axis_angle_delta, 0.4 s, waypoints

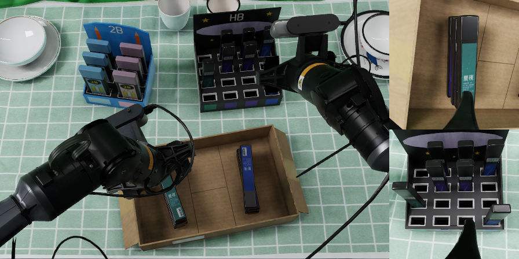R 398 -150 212, 64 13 -76, 14 -99 -5, 64. L 219 60 162, 18 -24 -96, 34 -89 29, 62. Camera 4 -2 851, 39 2 -92, 1 -100 -1

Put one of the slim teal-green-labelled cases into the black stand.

right position: -1.5 -0.7 0.3; rotation: 0.64 0.77 -0.01 0.8; gripper: 6.5
left position: 0.0 0.0 0.0; rotation: 0.69 0.68 -0.23 0.1; gripper: 6.4
